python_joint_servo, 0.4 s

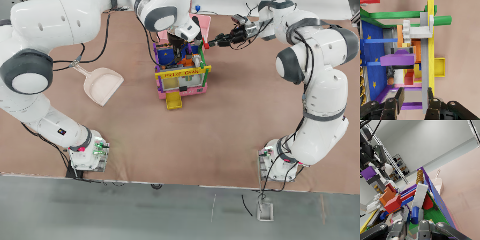R joints 44 33 -36 -109 95 80 -107, 508 -123 261, -29 94 -15, 85 18 -50, 14. L joints -29 8 -27 -101 4 109 23, 359 52 338, -1 2 -100, -98 -20 1, 36. Camera -207 10 1090, 32 1 -95, 5 -100 1
right.servo_j([0.775, 0.583, -0.630, -1.898, 1.665, 1.390, -1.871])
right.gripper.move(0.014)
left.servo_j([-0.507, 0.144, -0.475, -1.771, 0.077, 1.895, 0.397])
left.gripper.move(0.036)

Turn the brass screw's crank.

right.gripper.move(0.000)
left.servo_j([-0.488, 0.107, -0.468, -1.674, 0.059, 1.789, 0.594])
